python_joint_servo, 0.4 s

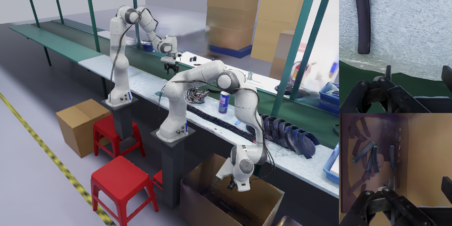R joints -71 58 -20 -112 61 132 -56, 32 -753 562, 38 28 -88, 92 2 40, 70. L joints -21 5 8 -142 -2 147 -27, 464 197 850, 0 0 -100, -23 97 0, 73. Camera -917 -1127 1675, 60 59 -54, 70 -71 0
right.servo_j([-1.237, 1.017, -0.356, -1.952, 1.062, 2.305, -0.982])
right.gripper.move(0.070)
left.servo_j([-0.367, 0.079, 0.131, -2.476, -0.027, 2.565, -0.473])
left.gripper.move(0.073)

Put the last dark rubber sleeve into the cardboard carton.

right.servo_j([-1.033, 0.583, -0.559, -2.209, 0.753, 2.122, -0.722])
left.servo_j([-0.187, 0.114, 0.249, -2.404, -0.069, 2.522, -0.117])
left.gripper.move(0.088)
